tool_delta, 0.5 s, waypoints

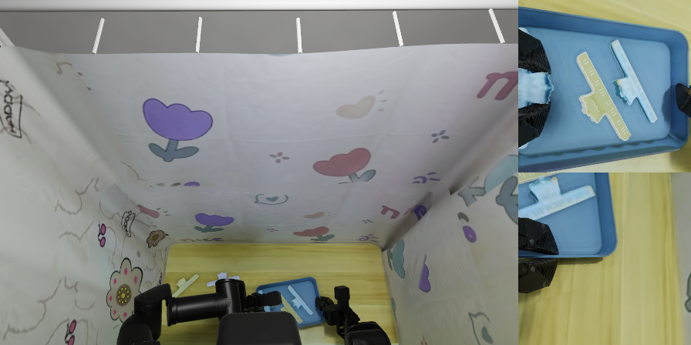R 245 1423 199, -28 82 51, 96 22 17, 2. L 33 1424 168, 41 91 7, 16 0 -99, 35. Camera 1446, -1 87 50, 100 1 0

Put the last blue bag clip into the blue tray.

R500500500500500500498 L497503510499500500465
